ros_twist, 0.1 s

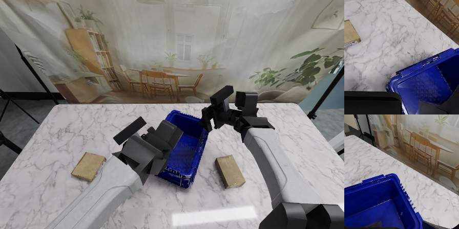R 537 -147 214, 67 60 -44, 68 -74 4, 69. L 361 63 214, 62 31 -72, 64 -74 23, 65. Camera 102 -10 715, 68 1 -74, 2 -100 0

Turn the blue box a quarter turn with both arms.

right_twist: {linear: {x: 0.087, y: 0.028, z: -0.017}, angular: {x: 0.05, y: -0.14, z: 0.29}}
right_gripper: {position: 0.068}
left_twist: {linear: {x: 0.012, y: -0.066, z: -0.018}, angular: {x: -0.10, y: 0.01, z: 0.31}}
left_gripper: {position: 0.064}
